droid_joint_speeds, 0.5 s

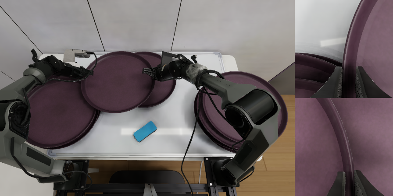R joints 31 112 -77 10 29 26, 409 -42 123, 39 35 -85, 1 -93 -38, 8. L joints 5 104 -66 -22 32 28, 432 296 118, 44 -17 -88, -17 -98 11, 11. Camera -1 -2 761, 42 -1 -91, -2 -100 0

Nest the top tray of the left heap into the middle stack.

[-0.52, 0.03, 0.04, 0.54, 0.07, -0.88, 1.00, -0.46, 0.37, -0.47, 0.43, 0.00, -0.74, 1.00]
